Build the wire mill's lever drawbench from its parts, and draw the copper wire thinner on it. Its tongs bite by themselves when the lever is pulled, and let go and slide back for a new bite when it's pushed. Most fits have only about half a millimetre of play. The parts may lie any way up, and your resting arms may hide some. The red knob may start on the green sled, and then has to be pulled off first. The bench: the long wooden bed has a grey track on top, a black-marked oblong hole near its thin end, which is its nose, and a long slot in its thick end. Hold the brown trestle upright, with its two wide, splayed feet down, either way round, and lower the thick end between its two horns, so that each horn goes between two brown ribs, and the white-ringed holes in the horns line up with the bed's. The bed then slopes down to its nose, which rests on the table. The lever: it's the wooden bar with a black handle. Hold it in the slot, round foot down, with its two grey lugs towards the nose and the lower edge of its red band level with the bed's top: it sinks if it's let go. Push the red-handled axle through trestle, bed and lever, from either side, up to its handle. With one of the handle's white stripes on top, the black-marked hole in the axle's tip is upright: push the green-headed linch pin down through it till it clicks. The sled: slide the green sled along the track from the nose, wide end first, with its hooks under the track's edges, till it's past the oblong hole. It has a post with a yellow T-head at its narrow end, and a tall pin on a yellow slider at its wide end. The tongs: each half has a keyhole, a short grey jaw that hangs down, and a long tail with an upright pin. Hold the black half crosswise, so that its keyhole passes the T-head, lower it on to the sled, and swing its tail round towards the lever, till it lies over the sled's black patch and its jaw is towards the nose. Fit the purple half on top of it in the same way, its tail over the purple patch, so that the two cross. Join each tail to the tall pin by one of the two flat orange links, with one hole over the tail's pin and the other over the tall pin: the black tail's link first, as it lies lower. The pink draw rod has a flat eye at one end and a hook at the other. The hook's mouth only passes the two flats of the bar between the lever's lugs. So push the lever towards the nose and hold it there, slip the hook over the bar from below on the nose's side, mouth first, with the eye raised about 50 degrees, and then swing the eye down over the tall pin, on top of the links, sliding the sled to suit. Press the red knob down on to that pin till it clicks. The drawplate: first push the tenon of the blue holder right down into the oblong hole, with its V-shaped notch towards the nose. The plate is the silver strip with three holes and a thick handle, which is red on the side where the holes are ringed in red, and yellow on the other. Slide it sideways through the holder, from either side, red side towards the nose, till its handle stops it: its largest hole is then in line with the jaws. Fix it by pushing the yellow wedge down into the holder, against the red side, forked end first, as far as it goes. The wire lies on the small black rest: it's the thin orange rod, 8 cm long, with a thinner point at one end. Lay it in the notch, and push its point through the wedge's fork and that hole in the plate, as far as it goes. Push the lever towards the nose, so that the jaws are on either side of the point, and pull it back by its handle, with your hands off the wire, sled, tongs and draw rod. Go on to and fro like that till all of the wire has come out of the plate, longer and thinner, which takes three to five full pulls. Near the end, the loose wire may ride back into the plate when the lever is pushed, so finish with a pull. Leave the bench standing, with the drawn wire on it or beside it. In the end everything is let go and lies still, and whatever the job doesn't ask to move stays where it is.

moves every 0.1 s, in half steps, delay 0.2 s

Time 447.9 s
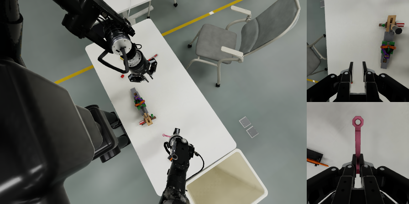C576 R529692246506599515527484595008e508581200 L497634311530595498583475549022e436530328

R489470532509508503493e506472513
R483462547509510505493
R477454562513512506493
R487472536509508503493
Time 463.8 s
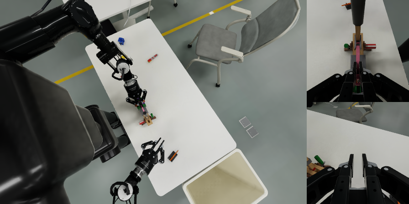C576 R512665243558540571578497437017e481595156 L483683288529575440590501544008e436585348

hold
hold
L498502500
L498504502496500499493
L498504500494500499493
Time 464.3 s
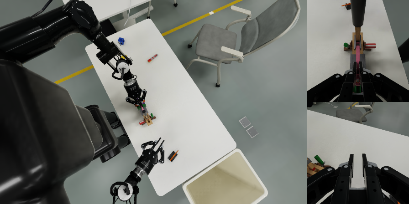C576 R512665243558540571578497437017e481595156 L483684288529574439590501544008e436586349

L498504500494500499493
L500504498493500497493
L500504498493500497493
L498506498493500497493
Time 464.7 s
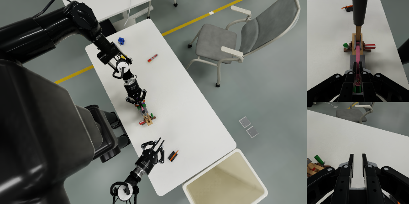C576 R512665243558540571578497437017e481595156 L483684288530571436590501544008e435588349

L497504496493500497493
L497506496491500497493
L499506496491500495493
L498508498489500496493
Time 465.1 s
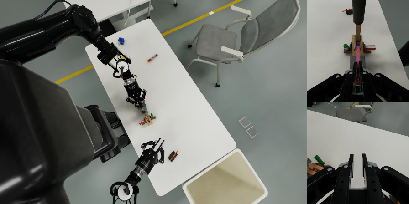C576 R512665243558540571578497437017e481595156 L483685288532566432590501544008e433591349

L497508496487500496493
L498510498489500496493
L500508498489500494493
L500506500491500495493
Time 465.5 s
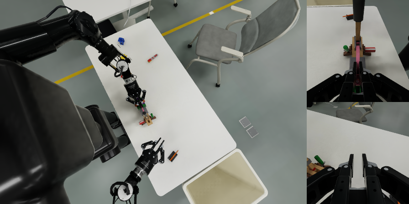C576 R512665243558540571578497437017e481595156 L483686288534560427590501543008e432596348

L498508502491500497493
L500504500
hold
hold
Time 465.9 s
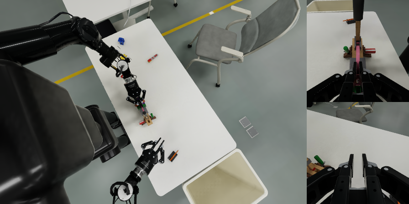C576 R512665243558540571578497437017e481595156 L483687288536554424590501543008e430600347

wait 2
L500500498500498500526
L500500500500498500526
L498500500500500500521
L498502502500500500505
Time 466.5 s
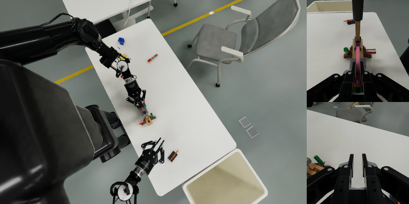C576 R512665243558540571578497437017e481595156 L483687288536553424590501543020e430601346

hold
hold
hold
hold
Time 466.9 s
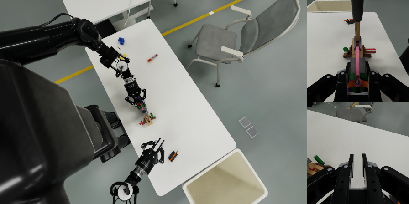C576 R512665243558540571578497437017e481595156 L483687288536553424590501543032e430600347

hold
L494490513
L486480526
L481470547502500502500
L476466556503498504500
L482476553502490516500
L482488543501484530500
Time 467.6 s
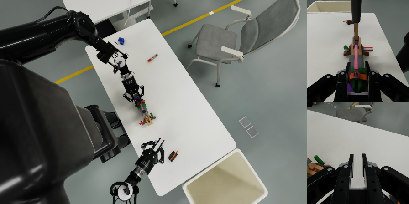C576 R512665243558540571578497437017e481595156 L480683294536554424590502543032e427596351

L484494539501482534500
L482496541503482532500
L480496541503480532500
L480498543503480532500
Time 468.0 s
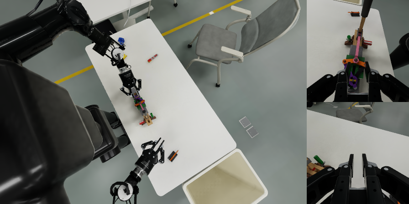C576 R512665243558540571578497437017e481595156 L476681301533560427584517552032e425590355

L479500546505480532500
L479502548505478532500
L477504546504476530500
L475506548504476530500
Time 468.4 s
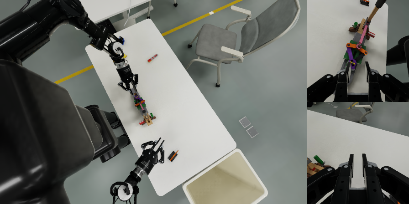C576 R512665243558540571578497437017e481595156 L471681311527570434567536565032e422584358

L475508548504476530500
L477508550506476527500
L475510550506474527500
L475512548506474527500
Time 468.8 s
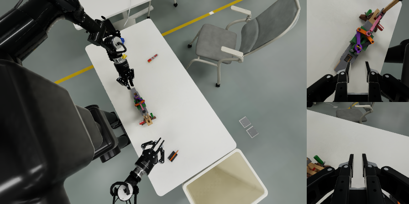C576 R512665243558540571578497437017e481595156 L466683319522576439548546575032e420581360

L475514548508474527500
L475514548508472525500
L475514548508472525500
L475516548510472525500
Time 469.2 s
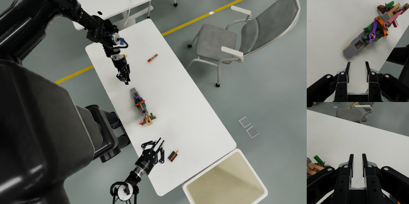C576 R512665243558540571578497437017e481595156 L460686330516583447520549585032e419579361

L476520544510472525500
L476520542510470523500
L474522540510470523500
L473522538510470523500
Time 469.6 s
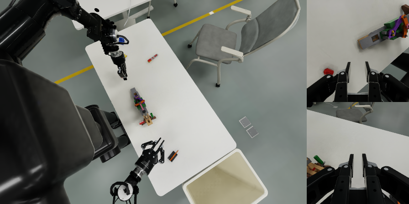C576 R512665243558540571578497437017e481595156 L455690340511589456494545589032e417579361

L479522534511470521500
L480524529511470521500
L480524525511470521500
L483524523511470519500e519506491
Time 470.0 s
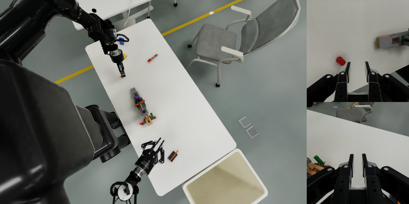C576 R512665243558540571578497437017e481595156 L450695348505594465467535588032e417580361

L490516512506482511500e521500491
L496512513507486509500
L498514512509482509500
L493514509507484509500
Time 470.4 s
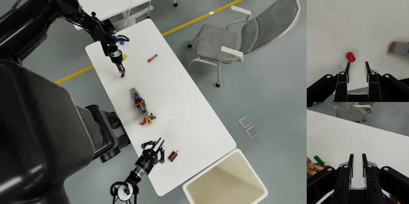C576 R512665243558540571578497437017e481595156 L446699352500596472448524582032e419582360

L496510503503490506500
L496510503505488505500
L496512503507486507500
L496514501505486507500
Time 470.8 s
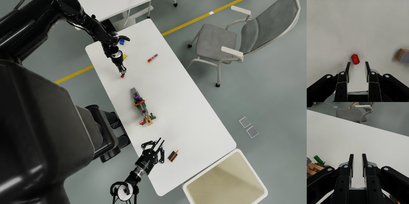C576 R512665243558540571578497437017e481595156 L445701355498597477439517577032e420583359

L496514501505486507500e486520502
L496510503505490505500e479518505
L492506499500494502500
L494502501
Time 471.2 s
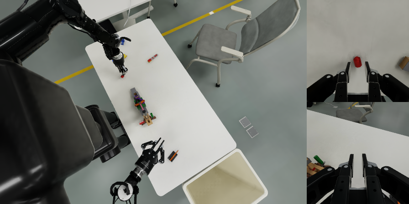C576 R512665243558540571578497437017e481595156 L444703355495598481431510572032e419585359

hold
hold
hold
L502506498
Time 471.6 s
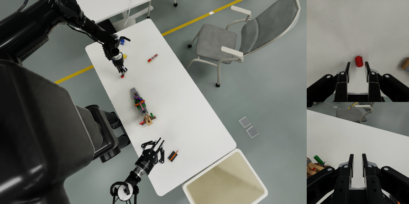C576 R512665243558540571578497437017e481595156 L443704355495598481430510571032e418587359

L501510496
L499512494
L499512496
L501514496e486524498
L501514496e484524498
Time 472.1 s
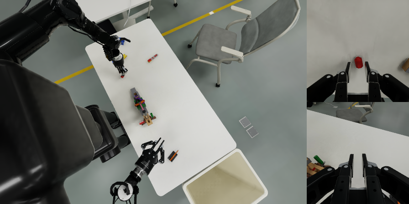C576 R512665243558540571578497437017e481595156 L443705355495598481430510570032e418588359

L491516495
L492516499
L499514496
L499514494
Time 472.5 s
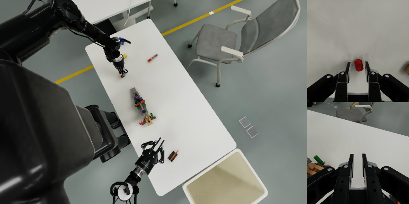C576 R512665243558540571578497437017e481595156 L443708355495598481430510570032e416592358

L499512496
L502510498e489518496
L500506498e488514498
L493504497
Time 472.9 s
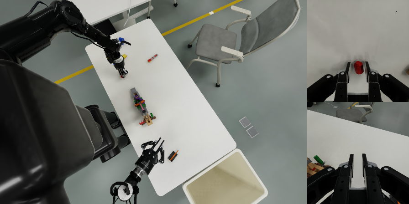C576 R512665243558540571578497437017e481595156 L444710354495598481430510571032e416594357

L494502501
hold
hold
L500500500500500500476
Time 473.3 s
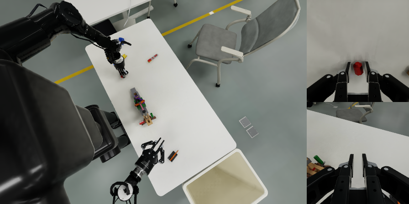C576 R512665243558540571578497437017e481595156 L443711354495598481430510570032e415595357

L500500500500500500476
L500500500500500500484
L500500500500500500491
L500500500500500500491
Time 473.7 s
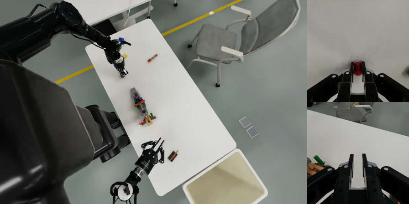C576 R512665243558540571578497437017e481595156 L443711354495598481430510570018e415595357

L500500500500500500491
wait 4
L500484500
L500468500
L506462501499502490490
L510464500497506482490
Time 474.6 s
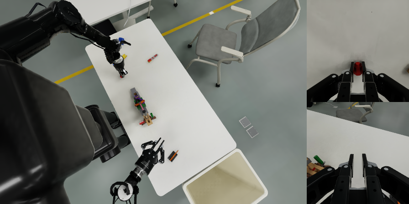C576 R512665243558540571578497437017e481595156 L443709353495598481430510571018e414594358

L510468497496508472490
L513470492497508464490
L506474487497508464490
L504476485495508466490
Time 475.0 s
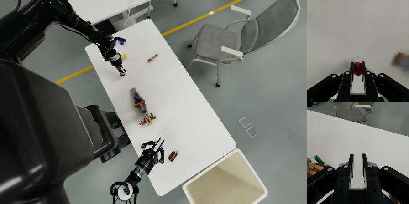C576 R512665243558540571578497437017e481595156 L445703352509597479437522574018e408588362

L506476483497508466490
L508478483499508466490
L507478477499508464490
L509478476501508464490
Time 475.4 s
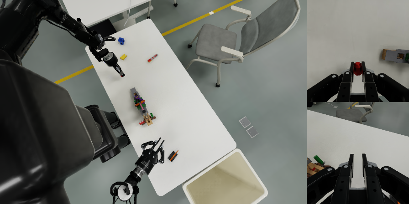C576 R512665243558540571578497437017e481595156 L448698349532591475450539578018e398584364

L506480473501508465490
L508482471501508465490
L509482468503508465490
L511482466503508465490
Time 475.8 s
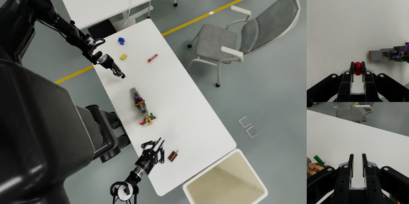C576 R512665243558540571578497437017e481595156 L451693344554580473467549581018e392585364

L512484462503508465490
L512486462505508465490
L514486457505506467490
L516484457507506467490e483544482
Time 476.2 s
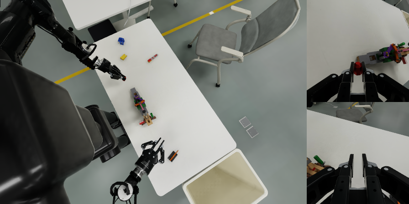C576 R512665243558540571578497437017e481595156 L454688338571564472486552584018e389590362

L518484457507506465490e485548478
L514488459507504467490
L516490455509502464490
L522486456510502462490
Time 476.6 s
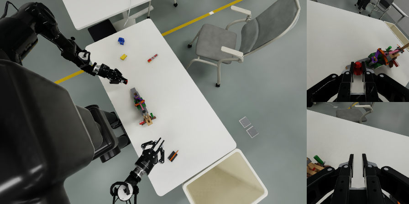C576 R512665243558540571578497437017e481595156 L458684330584546471504548588018e387598359

L519488453511502464490
L521486454512500462490e482564448
L525488452515500463490e459570429
L517496453515496467490
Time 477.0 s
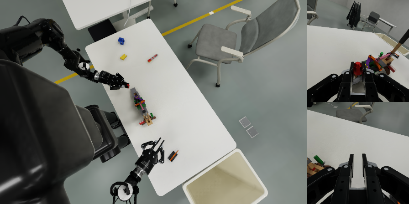C576 R512665243558540571578497437017e481595156 L463680321593523472518537591018e387610351

L519498451518494469490
L523496448520494469490
L526500447508496487490
L525508450501496504490e485522444
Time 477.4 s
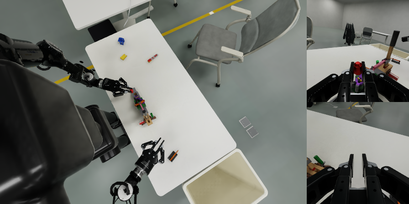C576 R512665243558540571578497437017e481595156 L468677312596502474526516595018e379622335

L525498462e489510467
L521500477
L519506479498500502490
L520506483
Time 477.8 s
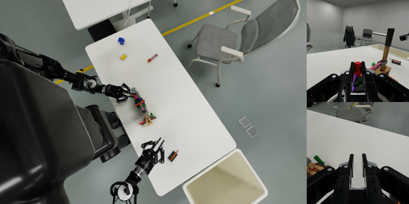C576 R512665243558540571578497437017e481595156 L473677304597502475525513596018e376628324

L516502487500500502490
L512502488
L512500488
L512502488
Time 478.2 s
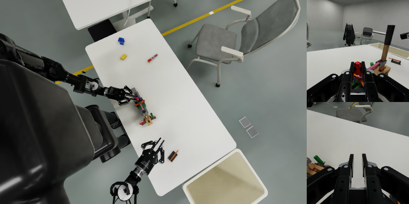C576 R512665243558540571578497437017e481595156 L476679300597504475524514596018e378629321

L513504490500500502490
L511502492
L507498495
L504498497
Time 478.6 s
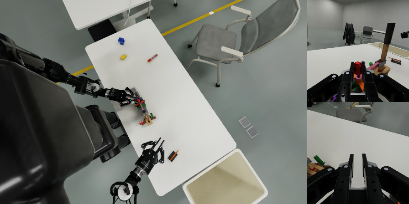C576 R512665243558540571578497437017e481595156 L478680298597505475524514596018e379630320

hold
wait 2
L504500499502500500490
L504502499504500497490
L504502499
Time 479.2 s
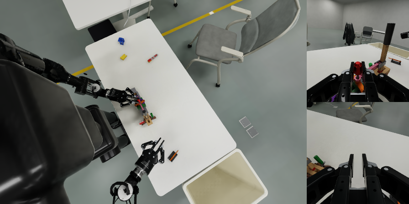C576 R512665243558540571578497437017e481595156 L479680298597505475524514596018e380630320

L504502499504498497490
L504504499
L502506500
L502504500
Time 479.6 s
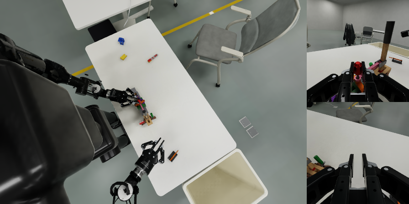C576 R512665243558540571578497437017e481595156 L479680297597504475524512596018e381631319

L502504500
L502504500
L502504500
L502504500
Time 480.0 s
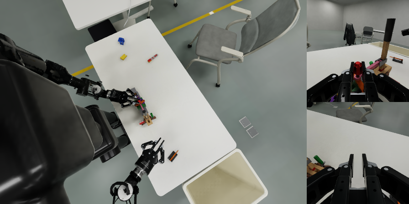C576 R512665243558540571578497437017e481595156 L479681297597504475524511596018e382631318

L502506500
L502506500
L502506500
L502506500
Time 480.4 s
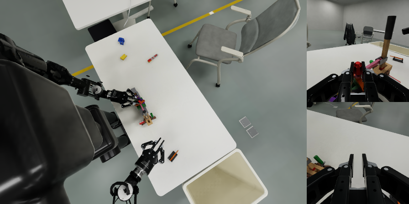C576 R512665243558540571578497437017e481595156 L479683297597504476524511596018e383632318

L500504500
L500504500
L500506500
L500504500
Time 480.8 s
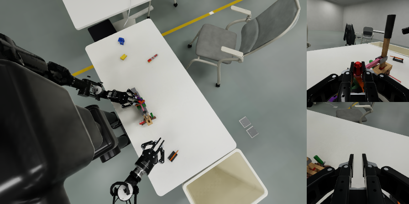C576 R512665243558540571578497437017e481595156 L480684297597503476524511596018e385632317

L502502500
L500504500
L500504500
L500506500
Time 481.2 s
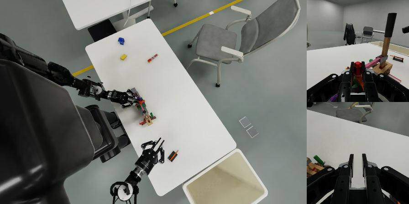C576 R512665243558540571578497437017e481595156 L480684297597503476524511596018e385632316

L498508500
L498508502
L498508502
L498508502
